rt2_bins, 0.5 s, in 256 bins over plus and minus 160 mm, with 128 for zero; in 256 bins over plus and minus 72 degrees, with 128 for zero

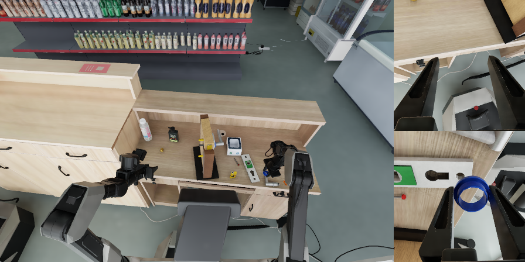R 423 -375 94, 4 11 -99, -97 -24 -7, 32. L 362 228 262, 71 -31 -64, -28 -95 15, 47. Camera -59 5 1013, 65 1 -76, 1 -100 0

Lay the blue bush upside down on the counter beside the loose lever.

0 139 95 107 110 126 137 255 132 152 126 143 122 125 141
